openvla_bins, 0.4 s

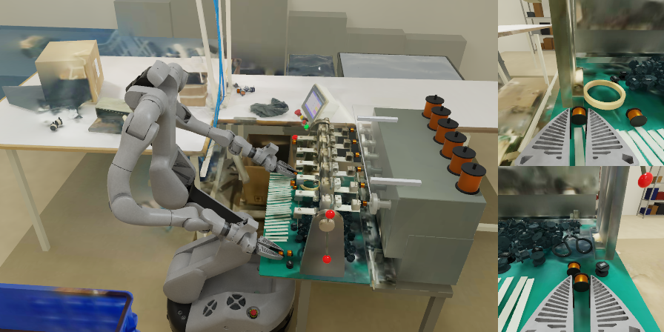R 125 362 1808, 88 43 19, -10 56 -82, 28. L 235 41 2275, 88 44 19, -10 57 -82, 28. Camera 1341, 0 -83 -56

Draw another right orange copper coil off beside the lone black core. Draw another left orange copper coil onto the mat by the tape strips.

128 128 128 128 128 128 87 128 128 128 128 128 128 86
